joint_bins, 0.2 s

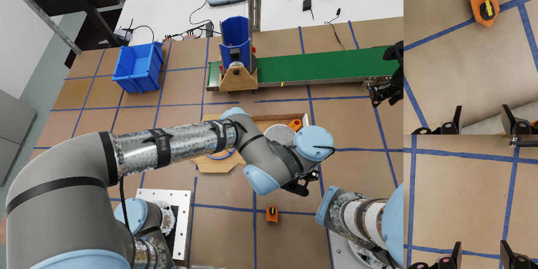R joints 65 -99 121 -112 -88 -31, 417 -416 178, 0 0 -100, 12 -99 0, 47. L joints -147 -104 -113 -54 92 143, 183 -124 105, -1 1 -100, 33 94 1, 47. Camera -2 2 859, 40 24 -89, 9 -97 -22

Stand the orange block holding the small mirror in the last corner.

128 128 128 128 128 128 136 121 136 116 132 128 110 138
